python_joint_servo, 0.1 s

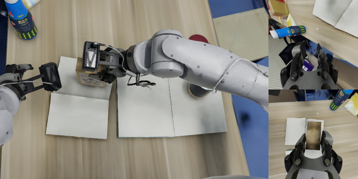R joints -17 -79 4 -74 -33 -16 34, 455 166 179, 19 71 -68, 98 -15 12, 51. L joints 23 -11 1 -111 75 -9 -27, 449 360 162, 66 -9 -75, -75 -12 -65, 31. Camera 168 184 859, 29 -18 -94, -12 -98 15
right.servo_j([-0.299, -1.372, 0.065, -1.292, -0.584, -0.277, 0.601])
right.gripper.move(0.051)
left.servo_j([0.408, -0.186, 0.017, -1.929, 1.311, -0.162, -0.464])
left.gripper.move(0.031)

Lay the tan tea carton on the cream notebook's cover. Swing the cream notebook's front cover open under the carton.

right.servo_j([-0.303, -1.371, 0.063, -1.297, -0.587, -0.272, 0.598])
right.gripper.move(0.082)
left.servo_j([0.386, -0.153, -0.016, -1.901, 1.209, -0.161, -0.456])
left.gripper.move(0.051)
